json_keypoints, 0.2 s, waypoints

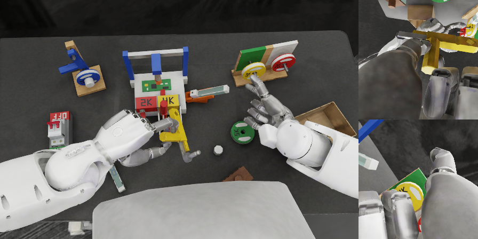R 531 -162 135, 70 71 13, -25 8 96, 84, tips -51 -46 202, -50 -144 200, -16 -72 106, 1 -77 95, 21 -84 84. L 372 43 197, 22 -69 -69, 79 -29 54, 17, tips -42 82 195, -41 109 195, -17 71 106, 1 78 96, 18 81 87. Camera 158 26 840, 37 0 -93, -1 -100 0
{"right": {"points": [447.6, -246.7, 119.7, 544.2, -165.8, 85.0, 517.9, -157.8, 184.8], "thumb": [-51.0, -46.3, 202.1], "index": [-50.4, -143.9, 199.8], "middle": [-16.2, -72.1, 106.2], "ring": [1.4, -77.1, 94.5], "little": [20.7, -84.2, 84.1]}, "left": {"points": [344.8, 125.5, 279.2, 386.4, 37.4, 206.8, 357.0, 48.0, 186.5], "thumb": [-41.8, 81.6, 195.4], "index": [-41.4, 108.6, 195.4], "middle": [-17.2, 71.4, 105.5], "ring": [0.6, 78.0, 96.4], "little": [18.3, 80.9, 86.6]}}

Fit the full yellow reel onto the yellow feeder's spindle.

{"right": {"points": [444.5, -237.4, 111.3, 547.4, -167.2, 70.1, 540.0, -174.8, 175.8], "thumb": [-50.7, -47.1, 202.2], "index": [-50.0, -143.1, 200.0]}, "left": {"points": [345.5, 126.1, 278.9, 380.1, 40.1, 202.1, 364.3, 45.8, 191.2], "thumb": [-41.9, 81.4, 195.5]}}
